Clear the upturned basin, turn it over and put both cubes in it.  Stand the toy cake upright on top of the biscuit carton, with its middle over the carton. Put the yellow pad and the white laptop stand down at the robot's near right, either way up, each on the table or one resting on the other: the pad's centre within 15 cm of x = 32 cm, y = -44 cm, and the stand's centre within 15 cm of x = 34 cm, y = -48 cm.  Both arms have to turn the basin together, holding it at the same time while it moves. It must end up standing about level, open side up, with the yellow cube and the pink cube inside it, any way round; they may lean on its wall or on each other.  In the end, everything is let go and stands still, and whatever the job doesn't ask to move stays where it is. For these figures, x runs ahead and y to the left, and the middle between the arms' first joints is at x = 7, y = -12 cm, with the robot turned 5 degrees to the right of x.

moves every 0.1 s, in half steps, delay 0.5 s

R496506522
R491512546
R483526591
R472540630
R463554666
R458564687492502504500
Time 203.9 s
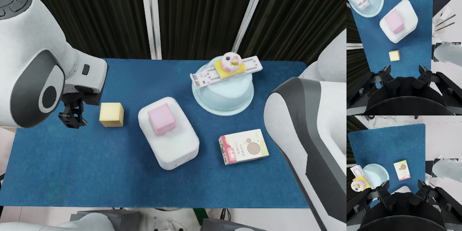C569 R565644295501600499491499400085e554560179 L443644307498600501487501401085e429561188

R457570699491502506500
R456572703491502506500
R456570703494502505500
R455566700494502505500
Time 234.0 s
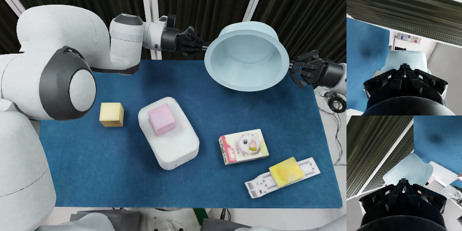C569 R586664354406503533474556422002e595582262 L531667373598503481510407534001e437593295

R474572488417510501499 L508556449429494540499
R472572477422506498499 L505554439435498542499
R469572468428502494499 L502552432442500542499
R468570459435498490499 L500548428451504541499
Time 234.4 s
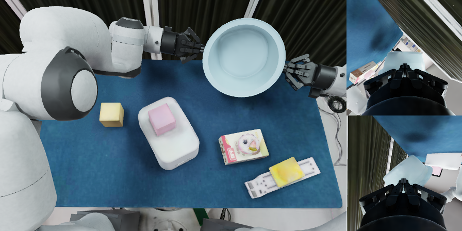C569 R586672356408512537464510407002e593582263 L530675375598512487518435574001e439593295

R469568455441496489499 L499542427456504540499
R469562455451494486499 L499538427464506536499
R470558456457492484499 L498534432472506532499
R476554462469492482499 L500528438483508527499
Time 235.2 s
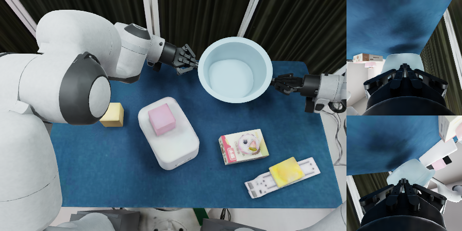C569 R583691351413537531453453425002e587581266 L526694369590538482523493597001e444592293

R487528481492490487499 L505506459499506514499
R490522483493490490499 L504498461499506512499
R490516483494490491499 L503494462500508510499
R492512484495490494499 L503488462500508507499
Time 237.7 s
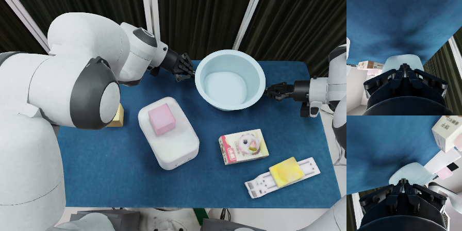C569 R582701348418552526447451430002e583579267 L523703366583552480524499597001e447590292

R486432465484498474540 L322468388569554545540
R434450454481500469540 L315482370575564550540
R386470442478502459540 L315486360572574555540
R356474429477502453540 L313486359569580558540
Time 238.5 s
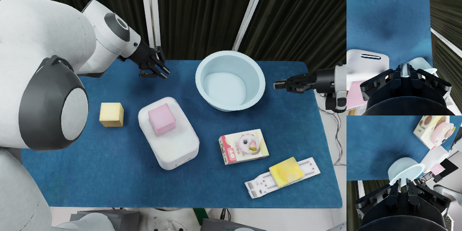C569 R584681344425563522441453435029e576566252 L486692358558580484558473577026e441570274

R366472437485508452506 L364488391526572546514
R367472445487508453500 L394490408517558535500
R368472451488508452500 L432492433509540521500
R366472459490510453500 L457496454505524511500
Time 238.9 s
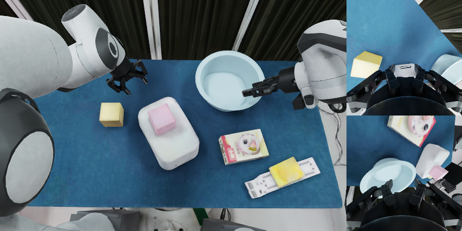C569 R555677335441580515430459442079e563556236 L460691344525597493591480537071e438559256

R364472465490510453500 L471498469502514507500
R362472469491510454500 L473500476502510504500
R368470478492510457500 L475502477502510504500
R370468484491510459500 L475502477500508503500
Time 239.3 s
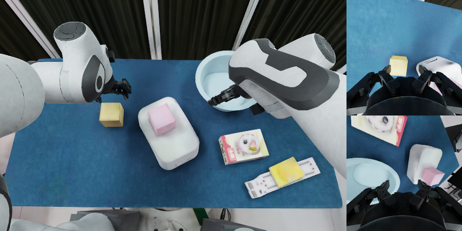C569 R529673325461592508419470449085e555553221 L445690333503600499600497507085e434555243

R398470500492508467500 L478500476500506503500
R422478515493506472500 L483496483
R460494531495502484500 L491494491
R488504541494502491500 L500494497
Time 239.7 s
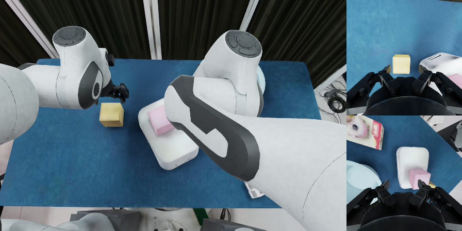C569 R504670315484599504412487455085e550553214 L444690332501600500600499503085e434554240

R505508544496500495500
R512508541496500495500
R515504541499500494500 L502504504
R515500541499500494500 L502504504
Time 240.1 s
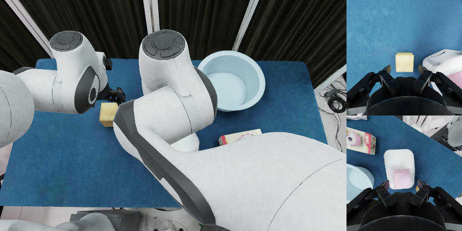C569 R488665308498600502409499459085e547553214 L441690329500600500600500501085e433554238

R510500537 L502504504
R504500528 L502504504
R500502517 L502504504
R496500505 L502504504
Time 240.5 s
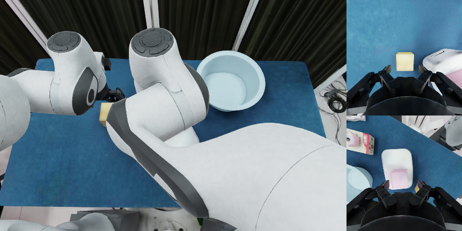C569 R488666309498600500409499459085e547553218 L441689328500600501600500500085e433553237

R498498496 L502504504
R500496493 L502504504
R500496493 L502504504
R500496493 L502504504
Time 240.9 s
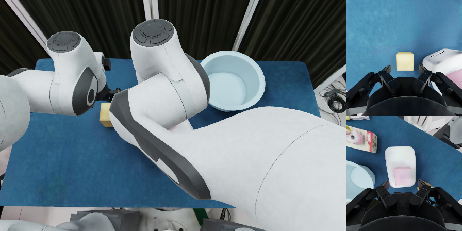C569 R489666314500600500409500459085e546553221 L441689328500600501600500500085e433553237

R500496493 L502504504
R500496493 L502502504
R502496494 L502500504
R504496495
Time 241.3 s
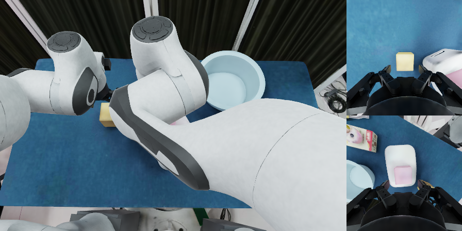C569 R489666315500600499409499459085e546554223 L441689328500600501600500500085e433553237

R505496496
R506498495
R506500495
R506502495
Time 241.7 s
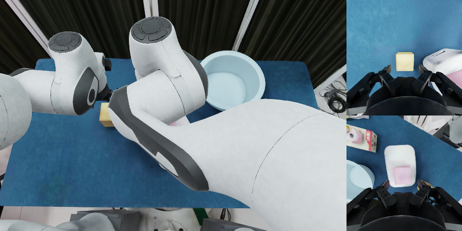C569 R488666315500600499409499459085e546554223 L441690328500600500600500500085e433553238

R502502497
hold
hold
hold
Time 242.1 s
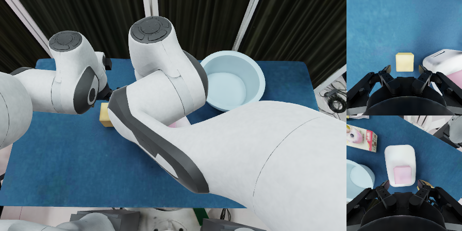C569 R489666314500600500409500459085e546554222 L441690329500600500600500500085e433553238

hold
R500518500500494500500 L501518496
R504536498500488500500 L500536493
R504554498500486500500 L501556491500502500500
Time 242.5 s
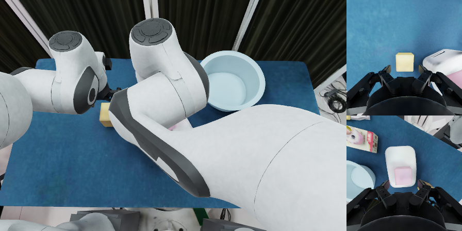C569 R489666314500600500409500459085e546554221 L441690329500600500600500500085e433554239

R502566501502488501500 L501572491
R496568505500490503500 L503572490
R492568507498492503500 L501566491
R489564509498494503500 L502558494
R487562511498494503500 L504552495
R486560512 L505548496
R487558511 L505546496
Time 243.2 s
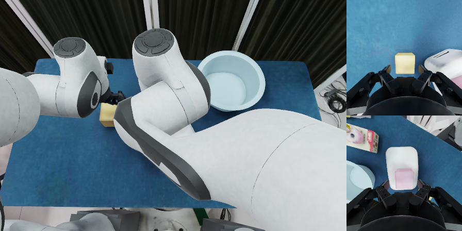C569 R491672312502600501410502456085e546554222 L441697328499600500600501500085e434555244

R487546511 L505532496
R489532512 L504520498
R489522512 L504508501
R491516513 L504502501
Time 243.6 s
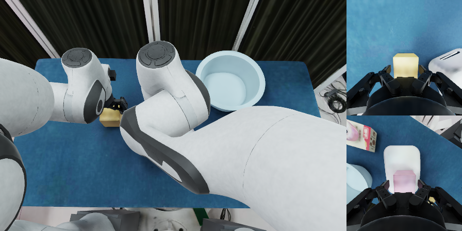C569 R491679312501600501411502454085e546554226 L440705328498600500600502500085e436557252

R491514513499500502460 L506500502504502495460
R491514513499500502460 L506500502502502494460
R492514511499500502460 L503500500502502497460
R490512510499500502460 L500502497501502498460
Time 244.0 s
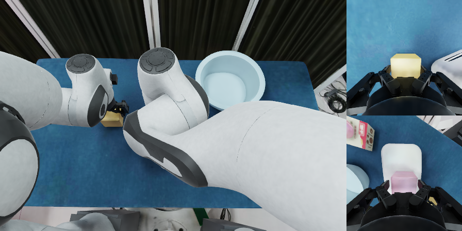C569 R491683312501600500412501453085e546555229 L440710327498600499600502500085e436559255

R492490507499500502460 L500480497500500500460
R494468505499500502460 L499460494500500500460
R501454506499502502460 L498418496500498500460
R509442504 L499378494500496500490
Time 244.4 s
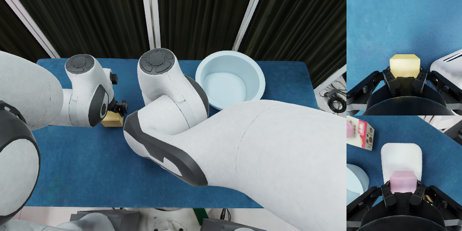C569 R491683312501600501412501453061e545555230 L441709328500600500600500500063e437559255

R541440515497504500490 L506342499500494500490
R571440525497508500490 L512322501502490501490
R612444540497510500490 L543340516500488503490
R640450553496514502490 L572368527501488506490
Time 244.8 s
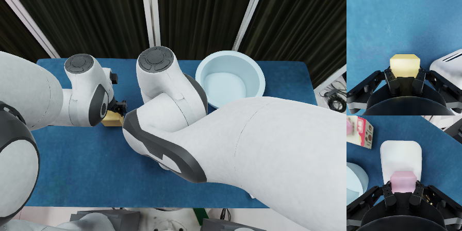C569 R490682314500600501412501453061e546555231 L441708328500600500600500499063e436557252

R655456559498514503490 L609416545500488507490
R656460562498516503490 L634454558497486508490
R651462561498514503490 L645482569494486508490
R646464562496514505490 L648498578494486508490
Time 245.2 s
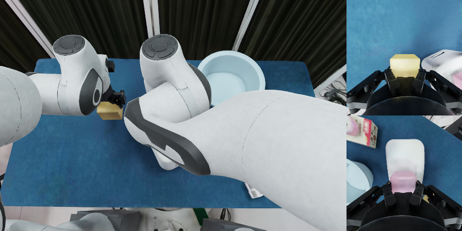C569 R496678320501600501410502456061e547555231 L445687330503600501600497502063e434554240

R640470565496514505490 L647506587494486508490
R640478570496514505490 L646508592494484508490
R625506566496514505490 L636504589494484508490
R611530561496512502490 L627500588496486509490
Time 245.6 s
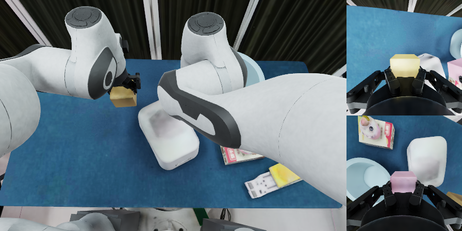C569 R521675331502600501406502465061e551555232 L464675336503600503600496506063e436554236

R573566543496510502490 L595496577497488510490
R541590532498508503490 L569494565499490509490
R511602518499506502490 L530494547500490510490
R500604510499506502490 L502492531500492510490
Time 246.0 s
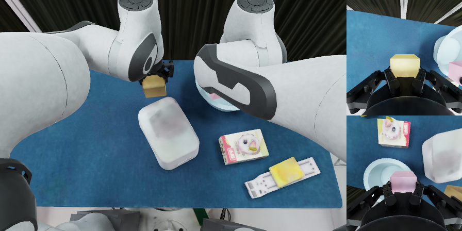C569 R544673342501600502403502475061e555556236 L489676346504600501599496511063e443557249

R495584506 L486490519502494511490
R496564505 L481486513502494511490
R499542504 L479486512502494511490
R500526507 L479486512502494511490
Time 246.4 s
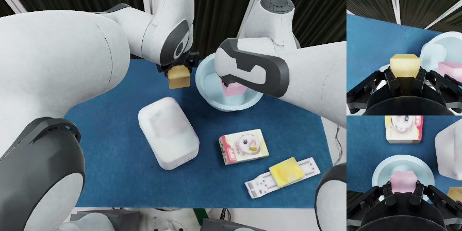C569 R554687347501600500402501481061e559560247 L505677354505600500599495514063e449562259

R500512507 L483488510500496510490
R500506507 L487492508501496506490
R500498507 L491496506
R500498507 L494500501
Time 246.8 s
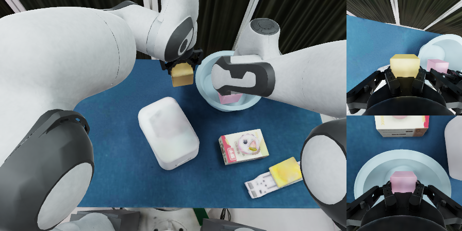C569 R554703347500600498401500483061e560566256 L505677355504600500599496515063e450563261

R498496506
R498496506
R498496506
R498496506
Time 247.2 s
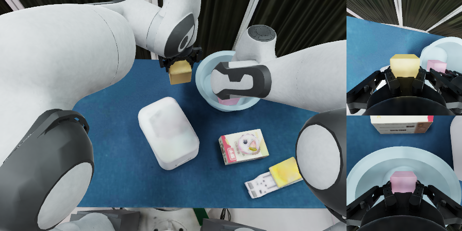C569 R554706347500600499401500483061e560567259 L504675357501600500599499517063e450563261

R499496504
R499496504
R500496503
R499496502
hold
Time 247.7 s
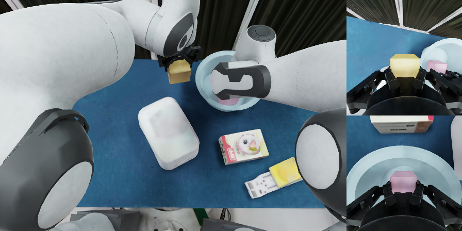C569 R554706347500600499401500483061e560567259 L503675357500600500599500517063e450563261

hold
hold
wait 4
R500498500500500500525
R500496500500500500525
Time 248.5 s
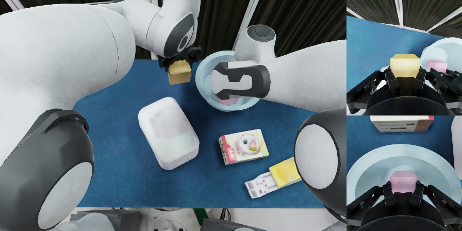C569 R554706348500600500401500483060e560567259 L503676356500600500599500517063e450563261

R500496500500500500525
R501498498500500500517
R501478498500500500505
R500458497
R501426496
R501400491
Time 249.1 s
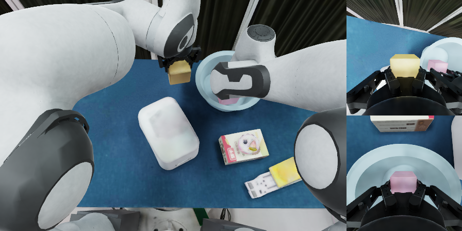C569 R554706348500600500401500483080e560567259 L503676356500600500599500517063e450563261

R515384476 L524496508
R528380461 L548494513
R561386433 L597488526
R590394410 L638486541
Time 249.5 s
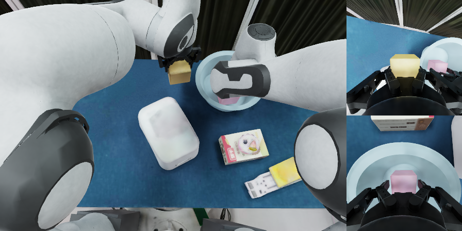C569 R554704349501600500401501483085e560566257 L503676356500600500599500517063e450563261

R608410393 L670488555
R611420385 L688494565
R585438396 L687518570495502504490
R559452412501498506500 L679538574495500504490
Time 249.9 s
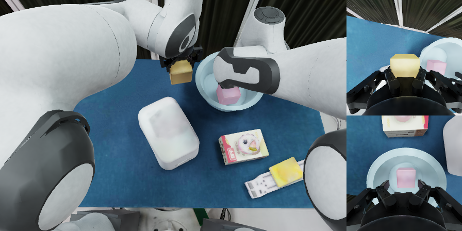C569 R557688349502600501401502484085e559561249 L507674356501600501598499517063e452565262

R524470436500498507500 L639576564
R503484455500498507500 L600606556
R492494467498498506500 L554630542
R490498473498496506500 L522640531
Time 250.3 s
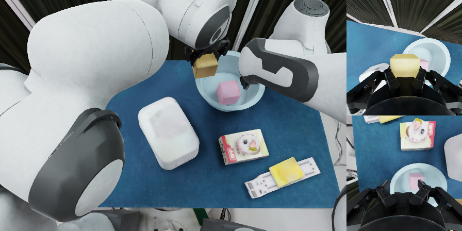C569 R575676338503600500401503484085e560556237 L532670361501600502599498517063e461572268

R492498474498496506500 L508622526
R492496474498496506500 L503602522
R494494478 L505580516
R496492482 L507592508
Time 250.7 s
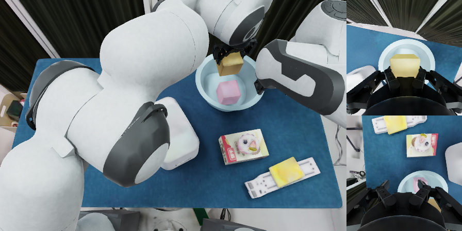C569 R580673334503600501401503484085e560554230 L550682366500600501599499517063e472586277

R498492489 L507602508
R499494494 L506610505
L508608503
L508604499
